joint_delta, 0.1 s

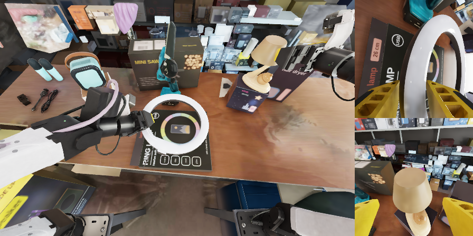R joints -20 84 74 -8 -35 -9, 451 -374 325, 93 27 -26, 27 -96 -3, 93. L joints -29 80 49 -15 12 -46, 317 97 130, 50 -50 -71, 4 -80 60, 36. Camera 63 -7 548, 54 -2 -84, -2 -100 1

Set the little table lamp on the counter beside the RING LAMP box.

R500498499510497491501 L488550445581515526464
